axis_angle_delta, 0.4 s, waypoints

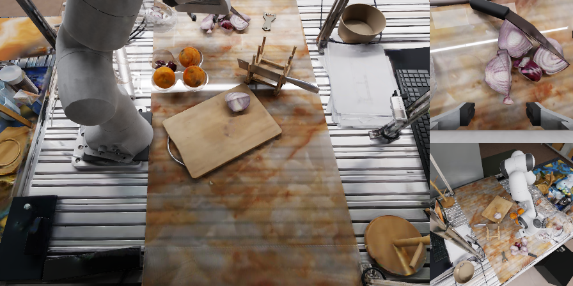R 453 -236 82, -2 -10 -100, -21 -97 10, 68. Camera -375 -280 827, 40 1 -92, 0 -100 -1

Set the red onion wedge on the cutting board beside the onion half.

position: 0.2 0.1 -0.4; rotation: -0.07 0.29 0.96 0.5; gripper: 7.2
